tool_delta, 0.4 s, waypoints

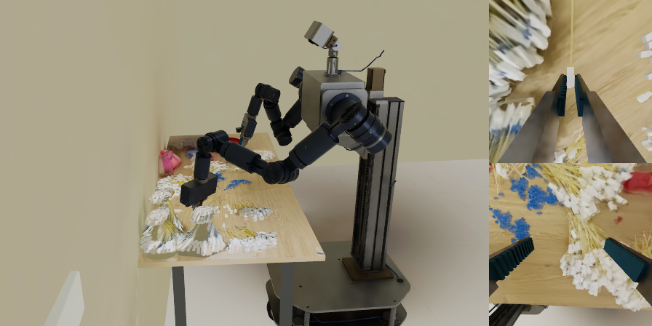R -17 727 2217, -31 95 -4, -11 1 99, 92. L -187 805 1610, -15 98 11, 57 0 82, 10. Camera 855, 0 34 94, 100 0 0

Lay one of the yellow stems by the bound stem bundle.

L497482501513503520490
